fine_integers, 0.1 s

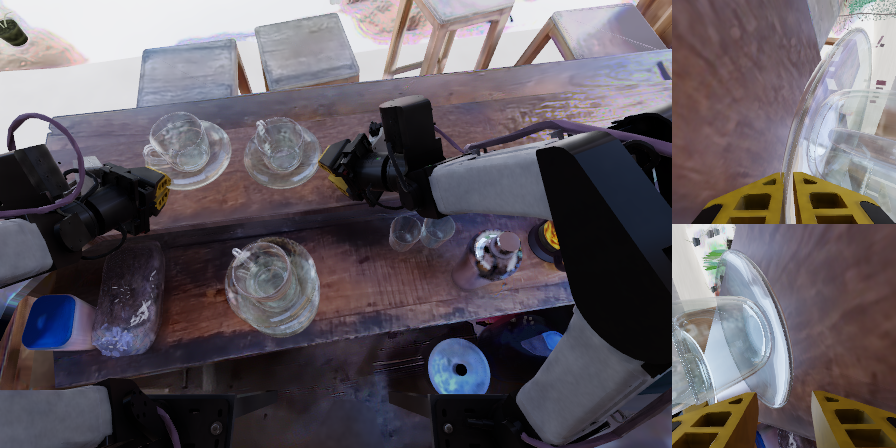R 388 5 185, 40 70 -59, -31 -51 -81, 27. L 352 277 202, 73 -34 -59, 54 -23 81, 3. Camera 57 -1 708, 40 -1 -92, 0 -100 1
38827,473,18492,-21394,5866,-2855,2715,35197,27684,20165,19012,12361,6138,325

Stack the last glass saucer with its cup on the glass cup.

39097,913,18186,-21303,5817,-2918,2046,34856,27537,20764,19058,12254,6098,45
